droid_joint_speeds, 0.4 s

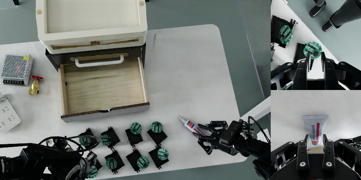R joints 35 -44 -3 56 -109 -25 28, 351 -287 23, 49 57 -66, -73 68 5, 37. L joints -85 16 33 -99 -30 23 29, 236 135 60, -7 -8 -99, -75 66 0, 24. Camera 193 -29 1048, 32 -3 -95, -10 -100 0

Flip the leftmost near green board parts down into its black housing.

[0.00, 0.01, 0.00, 0.00, 0.00, 0.00, 0.00, 0.38, 0.00, 0.00, 0.00, 0.00, 0.00, 0.00, 0.00, 0.74]
